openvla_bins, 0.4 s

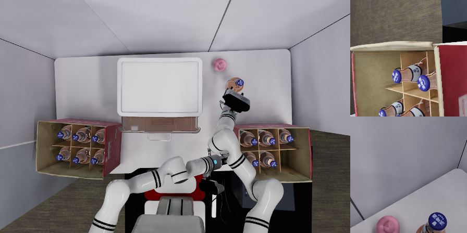R 252 -97 1144, 33 -55 77, 87 50 -1, 45. L 265 162 1137, 79 -8 61, -61 2 79, 18. Camera 1400, -3 2 -100

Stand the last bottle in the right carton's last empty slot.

133 121 133 128 128 128 220 128 128 128 128 128 128 0
